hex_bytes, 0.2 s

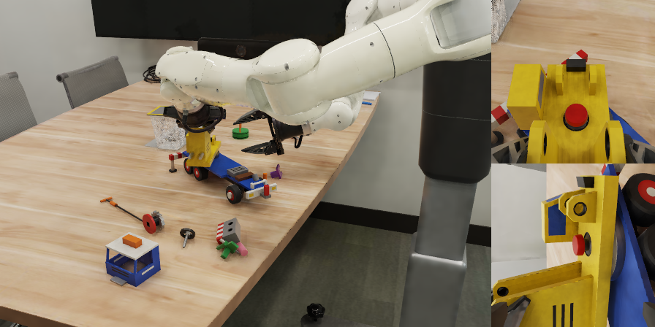R -14 413 1195, -97 26 3, 26 97 -1, 70. L -117 389 1169, 9 70 71, 99 0 -13, 41. Camera 529, 0 38 93, 100 1 0

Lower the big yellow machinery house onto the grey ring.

8157F57EA79E8018EDAE17FB80280A81180181561E
